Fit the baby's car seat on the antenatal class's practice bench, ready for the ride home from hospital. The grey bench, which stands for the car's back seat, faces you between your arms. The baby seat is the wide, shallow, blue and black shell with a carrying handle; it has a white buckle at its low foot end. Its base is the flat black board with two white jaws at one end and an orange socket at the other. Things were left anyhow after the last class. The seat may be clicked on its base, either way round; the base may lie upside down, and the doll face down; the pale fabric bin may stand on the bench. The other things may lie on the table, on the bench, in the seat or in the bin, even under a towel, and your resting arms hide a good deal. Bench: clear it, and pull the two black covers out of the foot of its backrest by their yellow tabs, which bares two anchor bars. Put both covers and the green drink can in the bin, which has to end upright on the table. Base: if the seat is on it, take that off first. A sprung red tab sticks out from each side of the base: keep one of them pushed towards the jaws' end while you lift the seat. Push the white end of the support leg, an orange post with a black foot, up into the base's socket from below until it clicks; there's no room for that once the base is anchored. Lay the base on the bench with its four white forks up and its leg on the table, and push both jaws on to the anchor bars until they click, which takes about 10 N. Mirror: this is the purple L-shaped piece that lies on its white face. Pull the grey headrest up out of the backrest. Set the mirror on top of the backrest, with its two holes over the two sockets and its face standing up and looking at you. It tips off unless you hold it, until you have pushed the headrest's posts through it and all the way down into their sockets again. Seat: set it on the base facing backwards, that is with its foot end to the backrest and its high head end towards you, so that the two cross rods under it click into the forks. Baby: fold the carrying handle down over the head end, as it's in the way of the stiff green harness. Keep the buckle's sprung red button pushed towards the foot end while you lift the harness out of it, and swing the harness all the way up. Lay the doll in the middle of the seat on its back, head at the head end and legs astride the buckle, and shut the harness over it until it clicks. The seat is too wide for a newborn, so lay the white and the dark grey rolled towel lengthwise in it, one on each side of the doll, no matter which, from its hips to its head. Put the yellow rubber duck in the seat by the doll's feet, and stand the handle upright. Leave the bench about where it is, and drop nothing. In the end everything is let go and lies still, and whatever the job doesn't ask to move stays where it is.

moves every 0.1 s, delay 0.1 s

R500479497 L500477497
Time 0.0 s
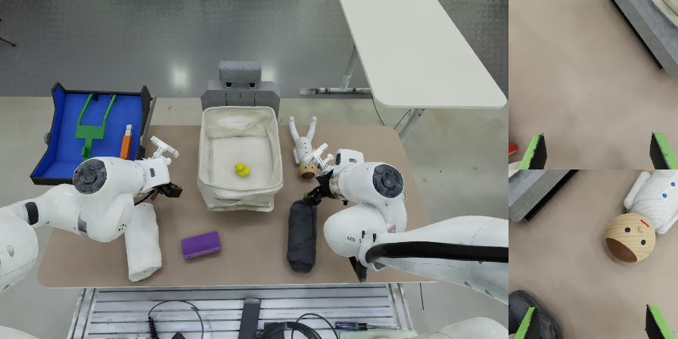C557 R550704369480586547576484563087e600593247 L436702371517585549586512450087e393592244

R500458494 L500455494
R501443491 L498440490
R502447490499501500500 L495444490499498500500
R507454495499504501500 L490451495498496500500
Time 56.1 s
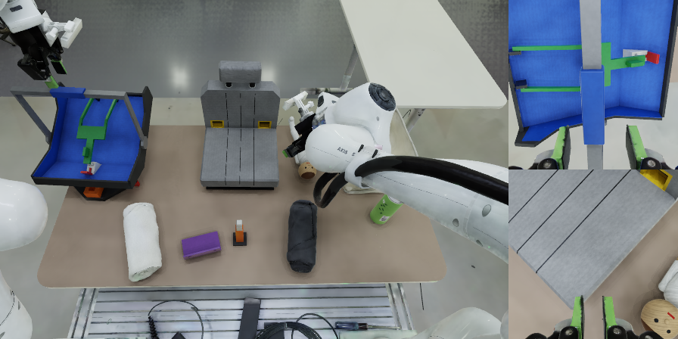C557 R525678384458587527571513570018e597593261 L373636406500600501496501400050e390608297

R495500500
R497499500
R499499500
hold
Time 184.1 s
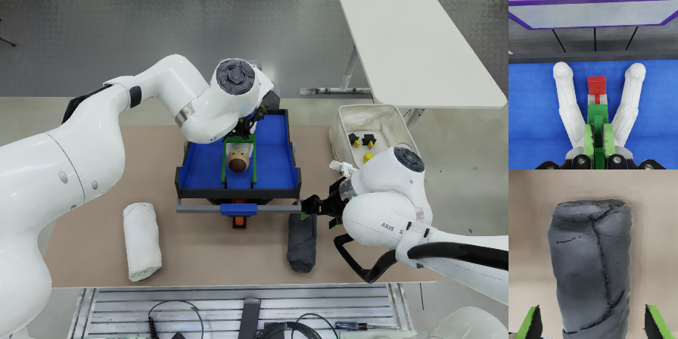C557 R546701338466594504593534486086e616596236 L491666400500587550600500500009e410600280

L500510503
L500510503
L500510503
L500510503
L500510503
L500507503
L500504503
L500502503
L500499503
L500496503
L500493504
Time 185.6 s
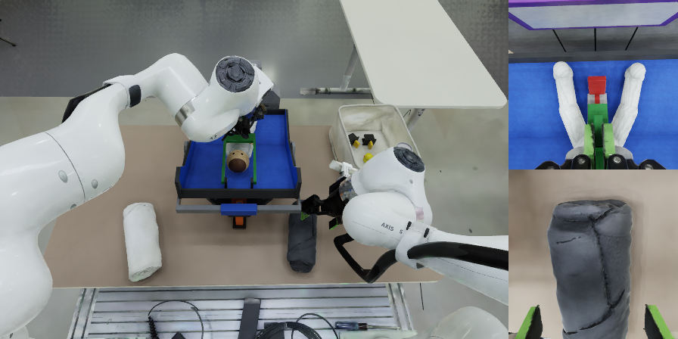C557 R546701338466594504593534486086e616596236 L491666400500587549600500501009e410600280

L500494504
L500494504
L500494503
L500495502
L500496502
L500496502
L500496502
L500496501
L500496501
L500496502
L500496502
L500497501
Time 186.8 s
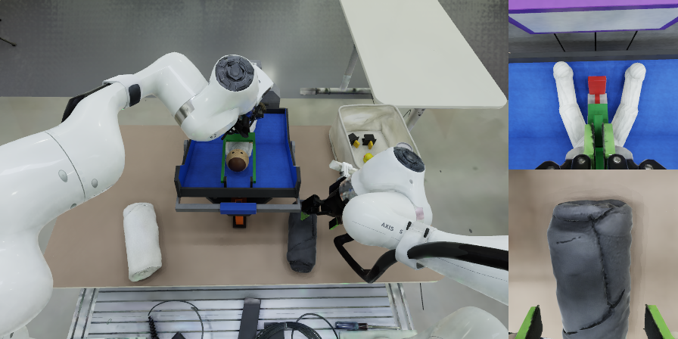C557 R546701338466594504593534486086e616596236 L491665401500587549600500500009e410600280

L500497501
L500497500
L500497500
L500498500
L500498500
L500498500
L500498500
L500498500
L500498500
L500498500
L500498500
R496511501 L500502500500500500515
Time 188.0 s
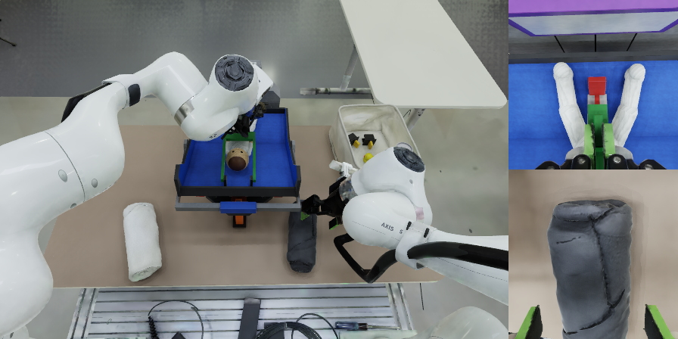C557 R546701338466594504593534486086e616596237 L491665401500587550600500500009e410600280

R492522502 L500507500500500500515
R489530502 L500506500500500500515
R488528502 L498520491496499502507
R490522501 L500511485496500501500
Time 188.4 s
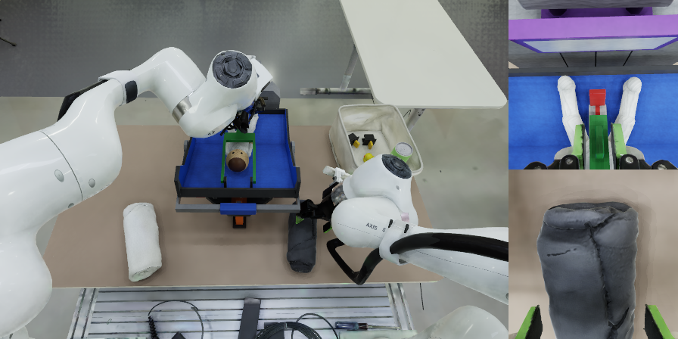C557 R543709339466594504593534486086e612594243 L491661403500585553600499500024e410600279

R491521501 L500497480496500501500
R494517501 L498490475496500502500
R495513501 L499491475495500502500
R499506500500500500460 L500505484496500501500
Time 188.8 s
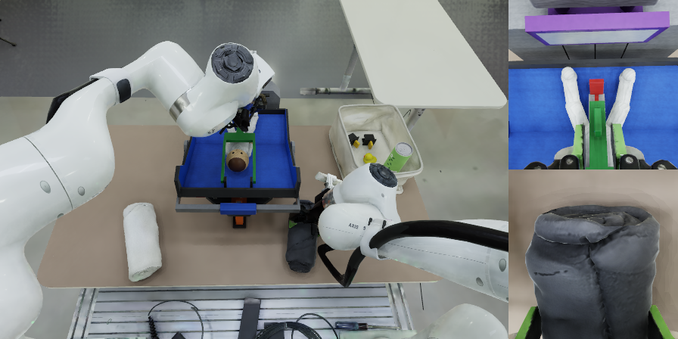C557 R539717339466594504593534486086e607593249 L491653398500585553600500500024e410598275

R500503500500500500460 L499516491496500501500
R500502500500500500460 L499522494496500501500
R501503499500500500460 L499520495496500501500
R501503499500500500460 L499518494496500501500
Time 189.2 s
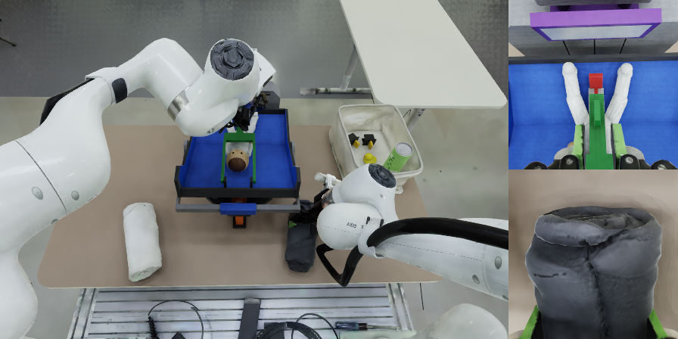C557 R539717340466594505593535486079e607593250 L491652396500585552600500500024e410597273

R501503499500500500460 L501513496
R501503499 L501505497
R501502499 L500503498
R501502499 L499503499
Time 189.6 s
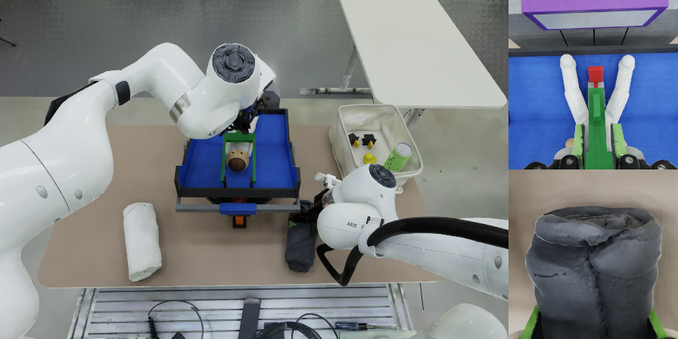C557 R539718340465594504593535486079e607593250 L491655395500587550600500500024e410598274

R501502499 L499502500
R501491498
R501483499
R500476499
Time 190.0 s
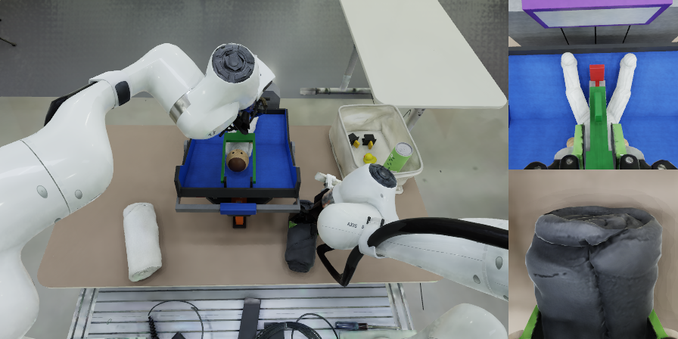C557 R539716340466594504593535486079e607593249 L491655395500587550600500500024e410598274

R500484499
R501490499
R501490500
R500487500
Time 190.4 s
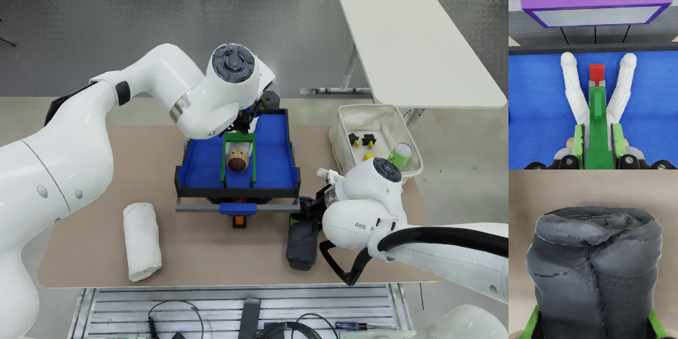C557 R539711339465594504593535486079e610594245 L491655395500587549600500500024e410598274

R500488499
R501491499
R501490500
R501489500
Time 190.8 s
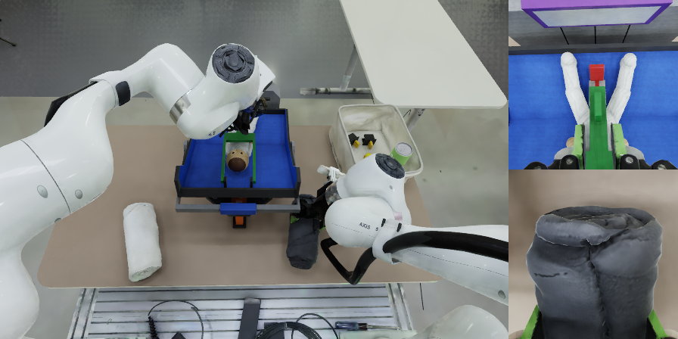C557 R539707339465594504593535486079e611594243 L491655395500587549600500500024e410598274

R501491500
R501495500
R500497500
R500497499
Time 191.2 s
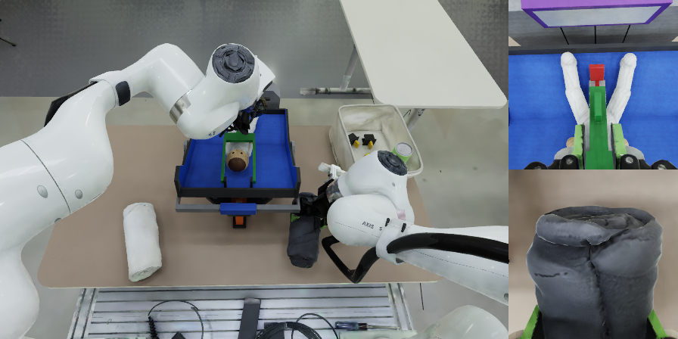C557 R539705339465594504593535486079e612594242 L491655395500587549600500500024e410598274

R500497500
R501498500
hold
hold
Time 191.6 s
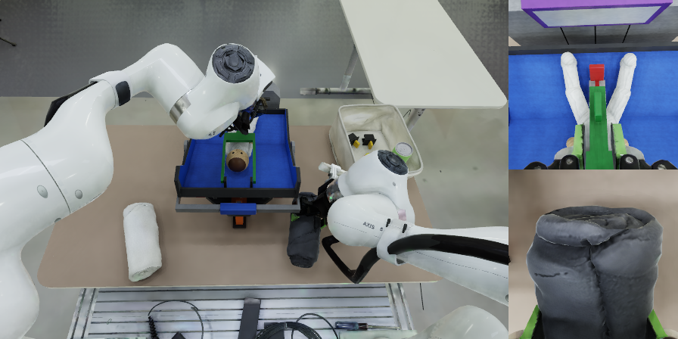C557 R539705339466594504593535486079e612594242 L491655395500587549600500500024e409597274

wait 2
R509495509499500500490 L486500499496503500500
R517490519497499500490 L471500499491507501500
R522486527496498500490 L460499500489509501500
R519487527496498500490 L464499499490509501500
R515487525497498500490 L468501497490509501500
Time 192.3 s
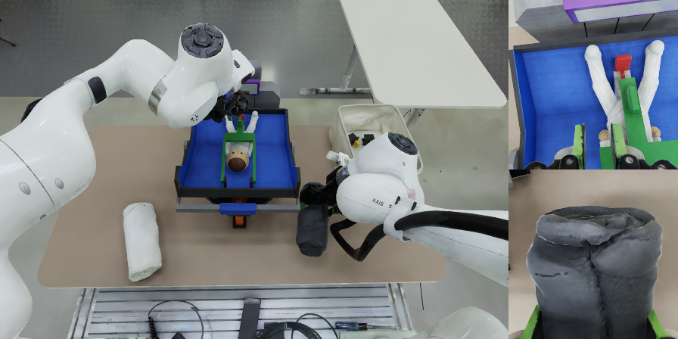C557 R546700347465594501593534486079e611594245 L479655395503592539600501490024e407596272

R516485525496498500490 L466500498490509502500
R515483526496498500490 L465499495491505501500
R513482526496498500490 L468499490493502500500
R510481526496499501490 L471500484496499499508
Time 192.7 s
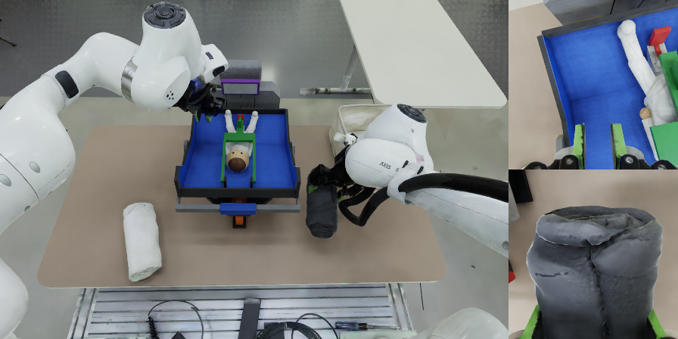C557 R552694357466594495593533487079e607593252 L465656393505597525598500480024e404596271

R509479527496499501490 L471500481498496498508
R505486518497499501490 L482501487499497499506
R502485517497498501490 L485501488499497499504
R501481520497498501490 L483502486498496498500
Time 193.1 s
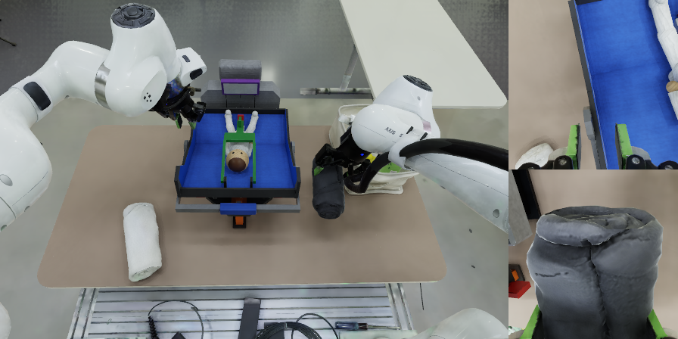C557 R555686366466593491593533486078e603593259 L456655387506597522599498484032e403593262

R502480523497499501490 L480501485499497498500
R499480522497499501490 L481500484499497499505
R496479521497498501490 L484503484499497499505
R497476523497498501490 L483504484498497499500
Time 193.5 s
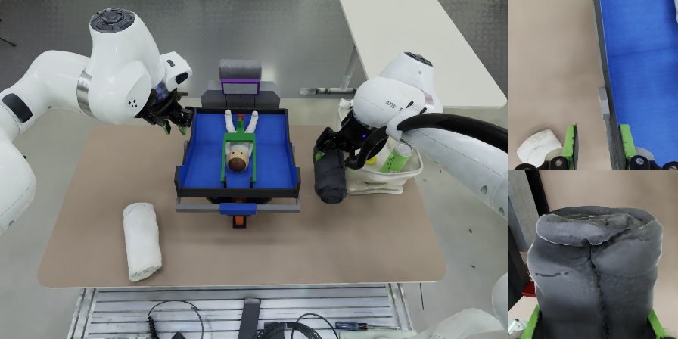C557 R555678374465593487593533486078e599594267 L449656380507598520599495489039e402593255

R494476522496498501490 L482502483499497499504
R489477521496498501490 L484504481499496499500
R487475520496498501490 L484505482499496499500
R484476519496499500490 L483506480498496498505
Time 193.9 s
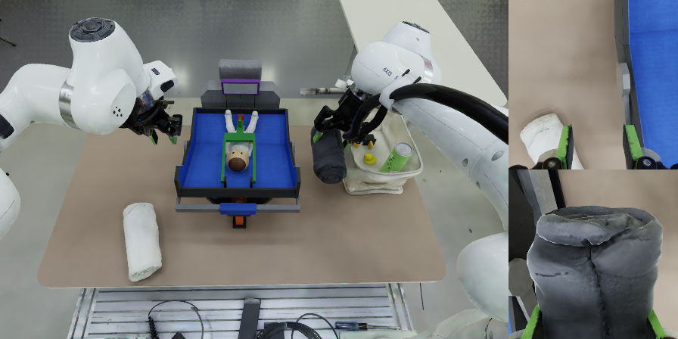C557 R552668383465592481594533487078e594597277 L442657373507598517600494494045e401592247

R481478517496499501490 L483507479498496498505
R482483512497499501490 L486507483499497499500
R479485509497499501490 L486509481499497499500
R476486508497499501490 L486512477498496498500
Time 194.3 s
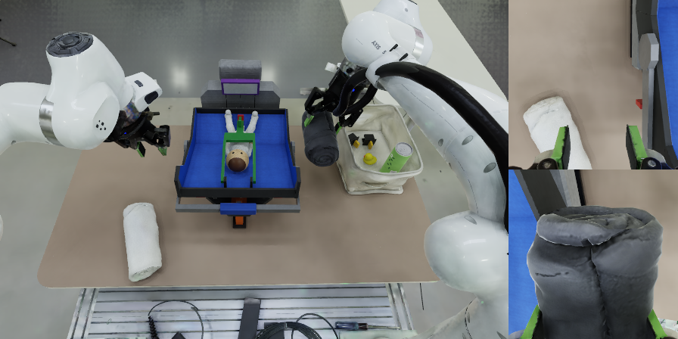C557 R545660388465591477594532487078e588602286 L437660365509598515600491499050e401593239

R467487506496498501490 L481518472497495498509
R466491503496498500490 L483518472498495498509
R466497498496499501490 L486521475499495498512
R466498495497499501490 L486523477499495498500
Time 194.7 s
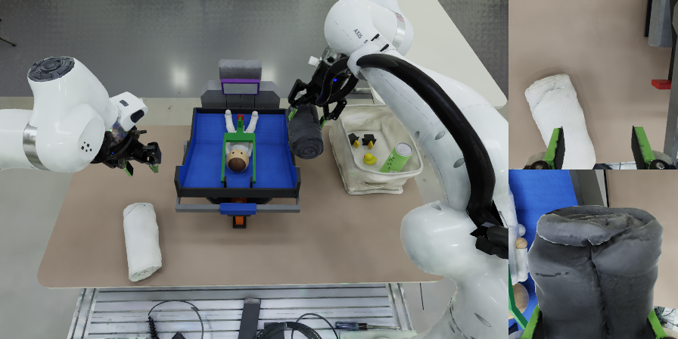C557 R533655389466589471594532487078e583606293 L430666355510599512599489506059e400594230

R467503492497499501490 L487525477498495498509
R467506491497498501490 L488525478498494498505
R470512490497499501490 L488526481498494499509
R473516490497499501490 L488527481498495499500
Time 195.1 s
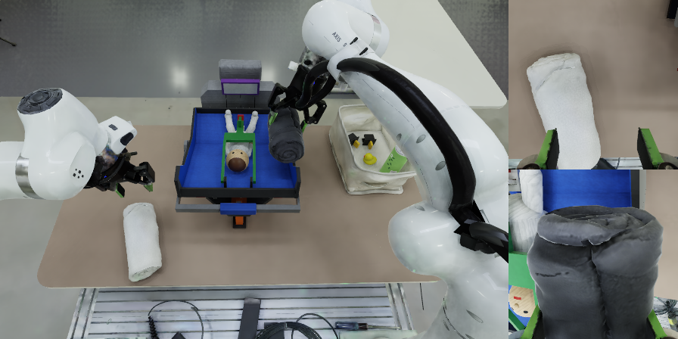C557 R520656384466588466594532488078e580608295 L425677345512599509598487514069e400596222

R484525495 L488528482498495498518
R493532499 L488529483499495498513
R500526502 L489528485499495498512
R499515500 L492523488499496498500
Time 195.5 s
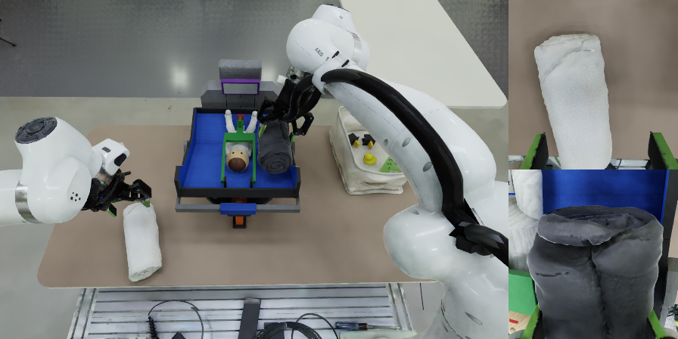C557 R515667382466587464594532487078e578608294 L421688338514599506597485521086e399598217

R498506500 L493518492499497499500
R499505500 L496510496
R499504500 L497508496500498500500
L497508496
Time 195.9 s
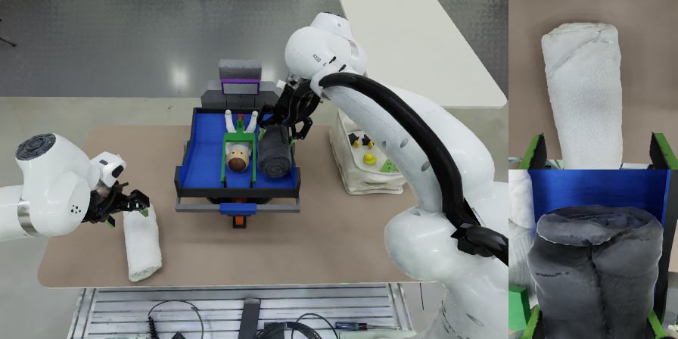C557 R514669382466587464594532487078e578608294 L419695335515599505595484525087e399599216

L496511495499498499500
L496509497
R499502501 L496507498
L497507498500499500500
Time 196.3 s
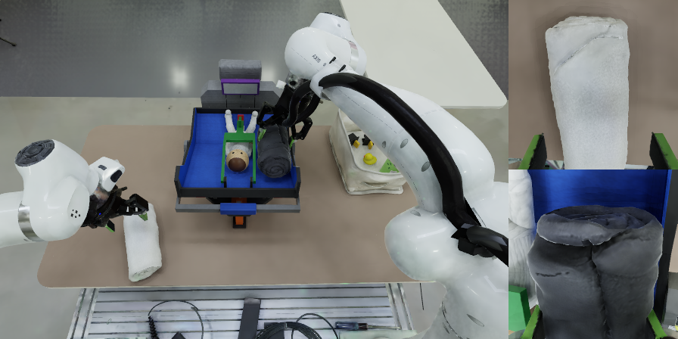C557 R514669382466587464594532488078e578608294 L418698333516599504595483527087e399599216

L497507497
L497507498500498500500
L498504499
L499502500
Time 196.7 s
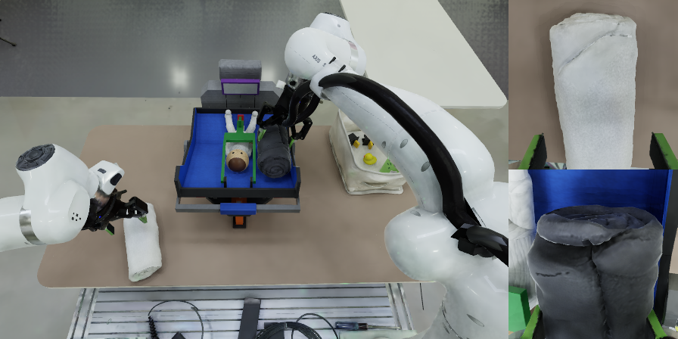C557 R514669382466587465594532488078e578608294 L417700332516599504594483528087e399599216

hold
hold
R500500500500500500514 L501512500
R501499500500500500508 L503523501
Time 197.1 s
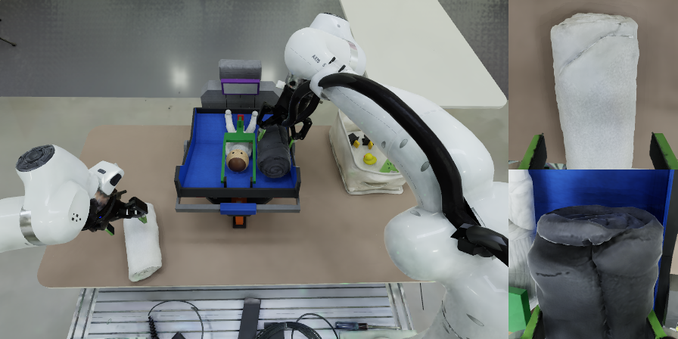C557 R514670382465587465594532488078e578608294 L417701332516599504594483529087e399598216

R501499500500500500508 L505532502
L506530503500499499500
R508487506 L505524502
R513474511 L504521501
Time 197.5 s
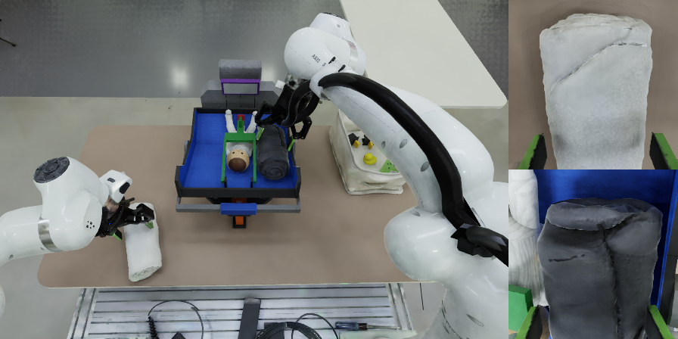C557 R514669382465587465594533488086e578608294 L419712333517599504594483530087e399596223

R513474510 L502514501
R508475508 L502511501
R505475509 L501509501
R505475509 L502508501
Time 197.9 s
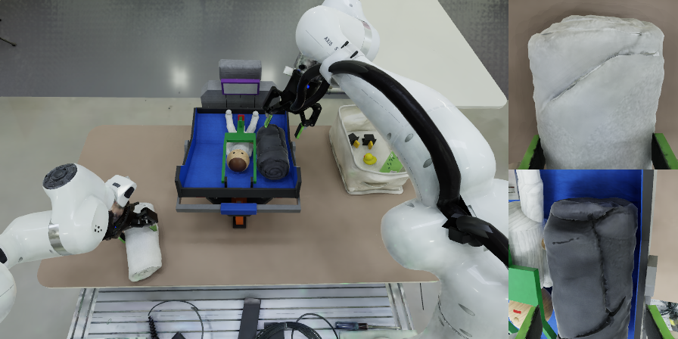C557 R519659386466587465594532488086e579611298 L420718333517598504594483530087e399595227

R503486504 L501504500501500500460
R496499500 L500501500501500500460
R495501499 L500500499500500500460
R497498500 L499502498500500501460
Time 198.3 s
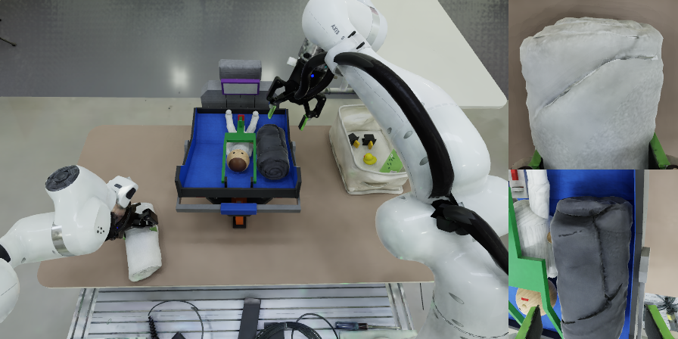C557 R521655388466587464594532488086e579613301 L420719334517598505594482530073e398594229

R499498499 L499502498499500501460
R499500500 L499502498499500501460
L499502498499500500460
L499502499
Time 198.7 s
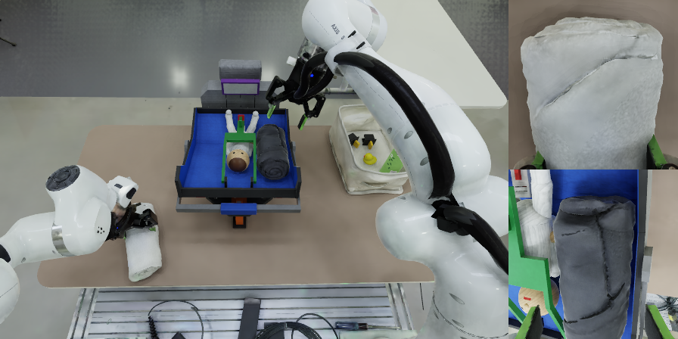C557 R520654388466587465594532488086e579613301 L420719333517599505594483530072e399595228

L499502499
L499502499
hold
L500491499
L500482499
L499475500
L499482502
L499489501
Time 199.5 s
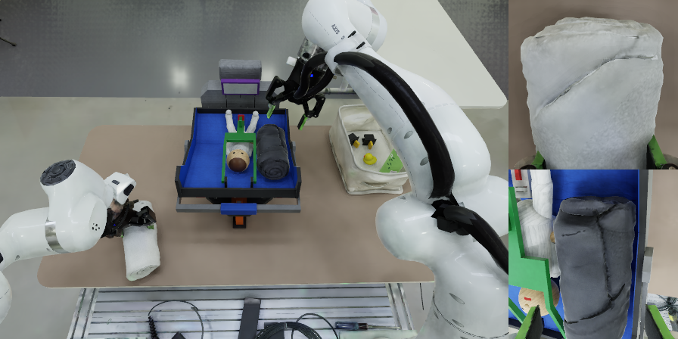C557 R520654388465587464594532488086e579613301 L420713333517599504594483530072e399596224

L500489502
L500486502
L500486501
L499489501
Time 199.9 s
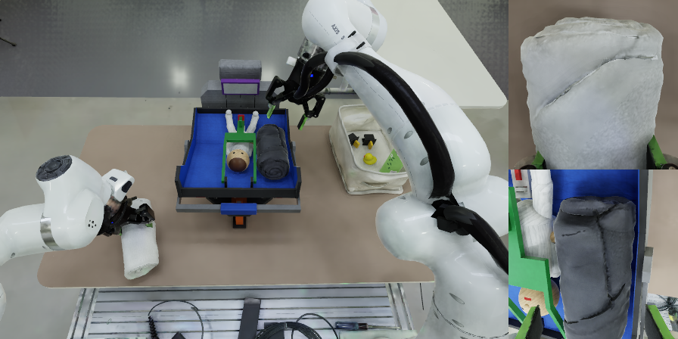C557 R520654388465587464594532488086e579613301 L420710333517599504594483530072e399596222

L499489502
L499489502e505503493
L500490501e505503493
L500493501
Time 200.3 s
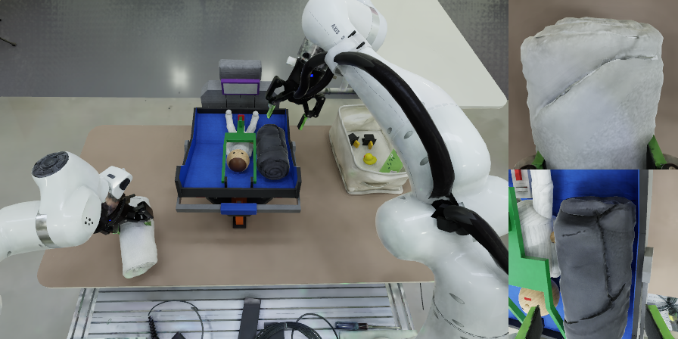C557 R520654388465587465594532488086e579613301 L420707333516599503594483530072e399597220

L501495501
L501496502
L501496502
L501497502
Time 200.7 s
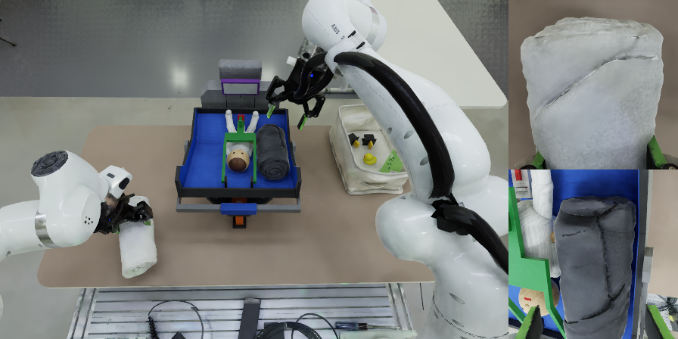C557 R520654388465587465594532488086e579613301 L420706333516599504594483530072e400597220

L500498501
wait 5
R509500501 L501485500498502498490
R517501503 L502470501496504496490
R524501504 L502459501495505495490
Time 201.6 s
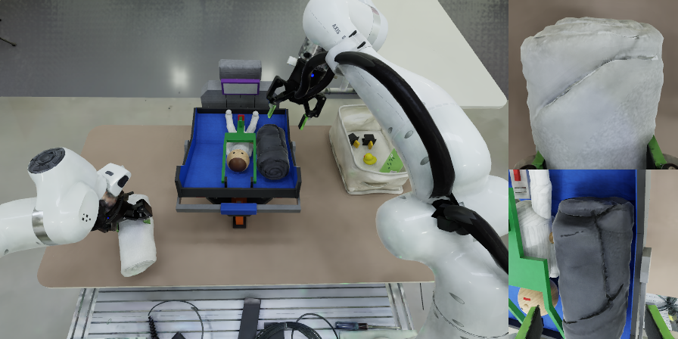C557 R522654389465587464594532487086e579613302 L420702333519598502594482528072e400597219

R516501501 L500475501496503498490
R514502500 L501479502496503498490
R517503501 L504474504495504498490
R523504503 L505462506494505496490
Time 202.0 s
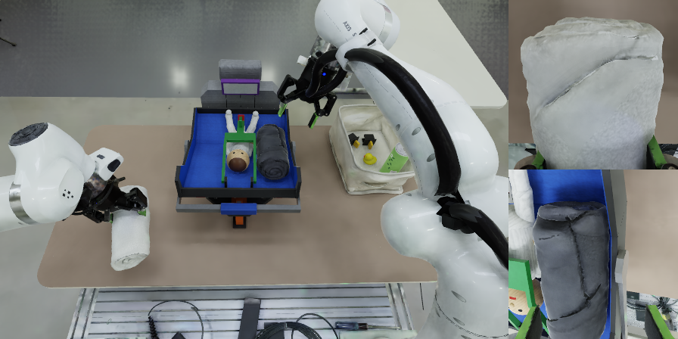C557 R529655390465587464594532487086e581613302 L421690333523597496595478524071e398597220

R516502502 L503475504496503498490
R514502501 L504481505496503499490
R516503501 L508477506496503499490
R523505502 L510464509495504498490
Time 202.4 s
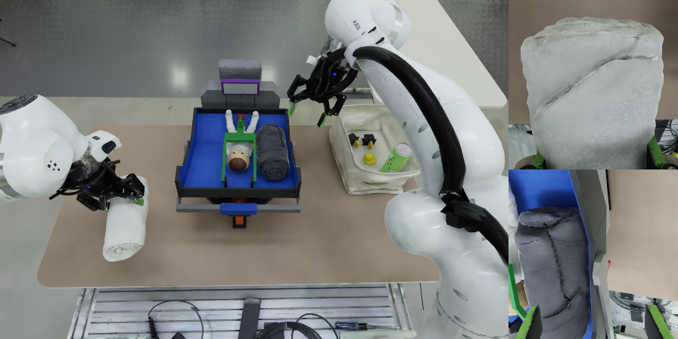C557 R536656392465587464594532487086e583613302 L423679335526596489595476520071e397595225

R516503501 L505475507496502499490
R514503501500500499494 L507481507496503500490
R516504502500500499494 L512478511496503500490
R523506503 L515467514494504500490
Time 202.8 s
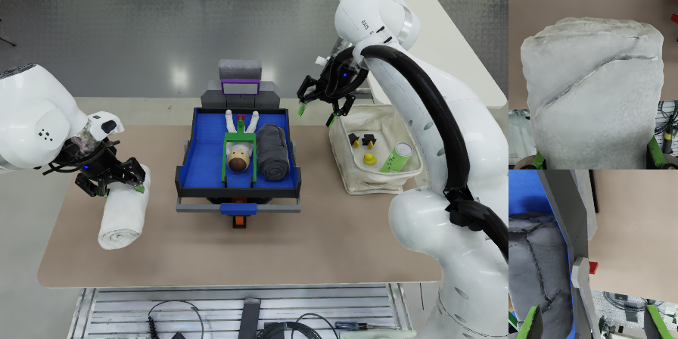C557 R542657393465587464594532487082e585612302 L426668338528594483595475517071e397594231

R516504502 L509479510496502500490
R515505502501499499500 L510484511496502501490
R518506502502499499500 L515481513496503502490
R523508504503500499500 L518474517495504502490
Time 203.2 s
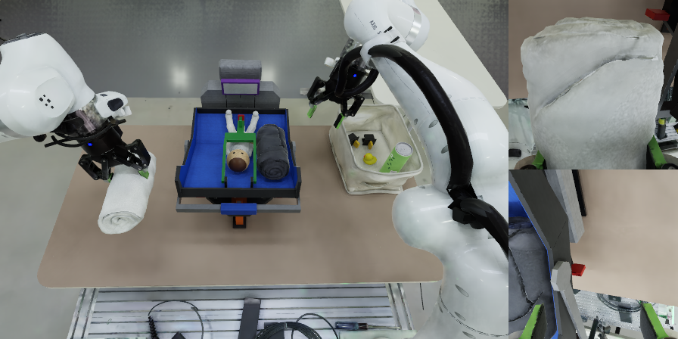C557 R550659395466587465594532488079e587612302 L431658342527593476596476514071e397592241

R526509504504501499500 L518477520496503502490
R528510504506500498500 L518481519496503502490
R519508501505500499500 L514488512497502502490
R520510501505499498485 L515489515497502503490
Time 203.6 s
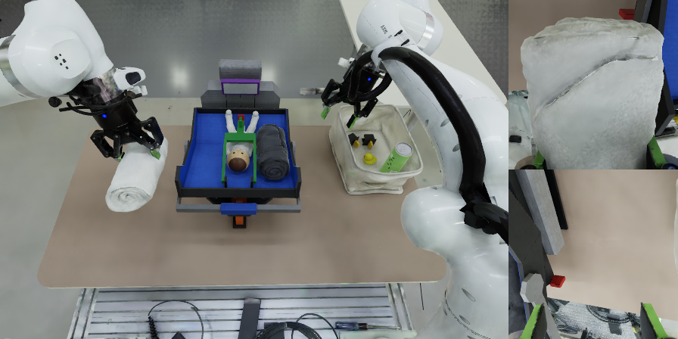C557 R560662397466589470594532489079e589610300 L438649349524592470597478511071e398592255

R524512503506498497485 L517489518497502503490
R532516505507498496487 L525486523496503504490
R532517504507498497500 L527489526496503504490
R530517504507497496500 L524494526497502502490
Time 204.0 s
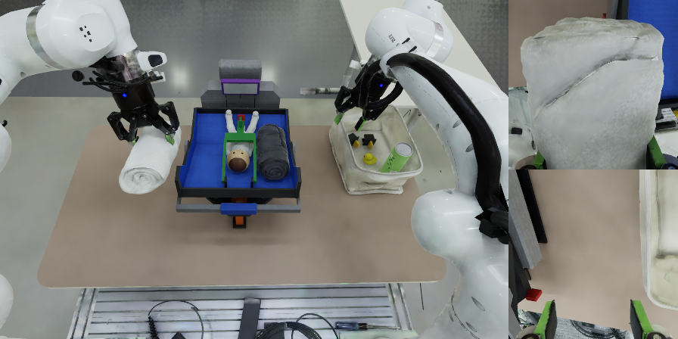C557 R571667399470593477595529493064e591607296 L446644356519591464598482508071e400595269

R529519503506496496500 L524494525
R529520503506496495500 L526499524
R528521504506495495500 L527504525
R527521503506494495500 L526510524
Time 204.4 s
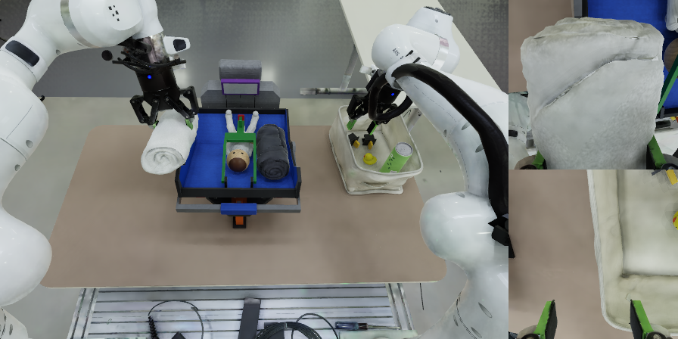C557 R582675402476596484597524501064e593605293 L456643367518591463598483507071e404602286

R526522503506494495500 L524512524
R526524503506494494500 L521518521
R525524502505493494500 L519523518
R523525502505492494500 L513530512
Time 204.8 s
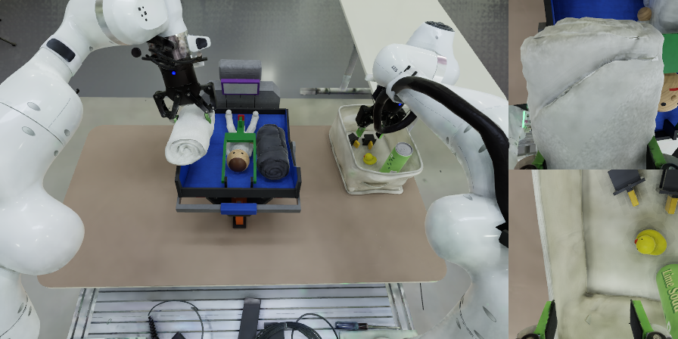C557 R593684404485598491598516511064e594604292 L465649375518591462598484507071e408609297

R523526503505492494500 L509533509
R514516501503495497500 L504521504
R511514500502495497500 L502519502
R511513501502494497500 L500518500
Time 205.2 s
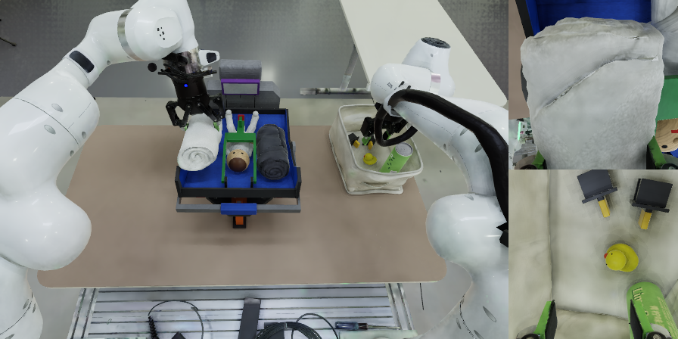C557 R600692406491599495597510521064e594604292 L468659378518591462598484507071e409611299

R513519501503494496500 L500524500
R508513501502496497500 L501516501
R506508500502497498500 L501506501
R505507500501497498500 L500503500
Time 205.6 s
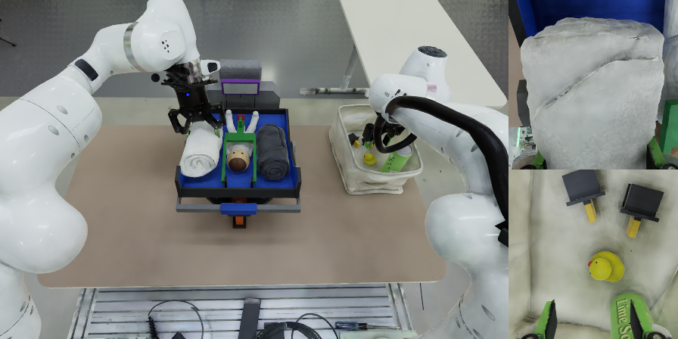C557 R604698407495600497596505528064e594604292 L468666378518591462598484507071e408610297

R507510500501497498500 L500506500
R506508500501497498500 L501507501
R505506500501497498500 L501505501
R505506499501497498500 L501504501
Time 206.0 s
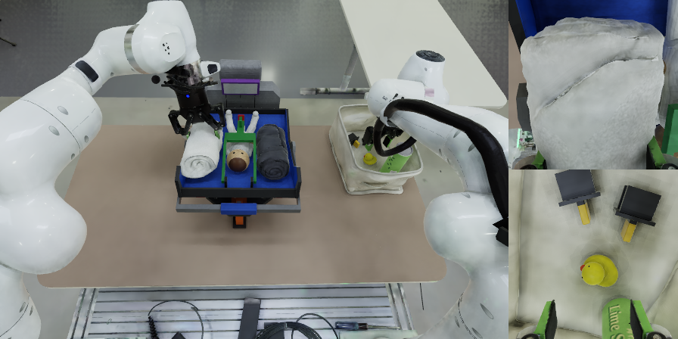C557 R606701407498600498595503531064e594604293 L468667378518591462598484507071e408610297

R505507499501497498500 L501505500
R504507500501497498500 L501505500
R503504500 L500503500
R501502499
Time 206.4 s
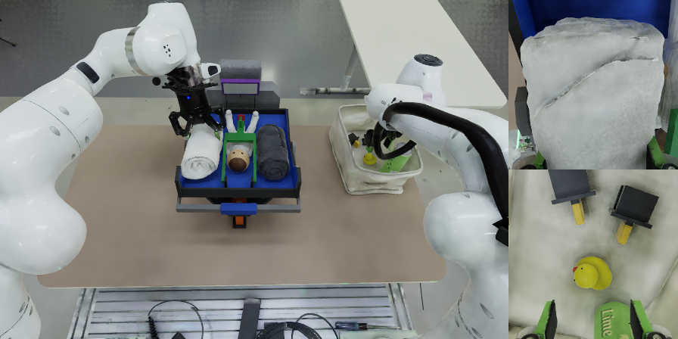C557 R607703407500600499594501535064e594604293 L468668378518591462598484507071e408609297

hold
hold
L501502501
hold
hold
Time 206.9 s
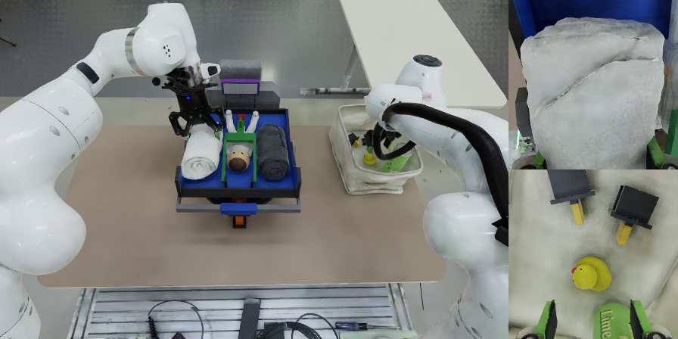C557 R607703407500600499594500535064e594604293 L468669378518591462598484507071e408609297

hold
hold
R500512500 L500500500500500501514
R499523499 L500499500500500501511
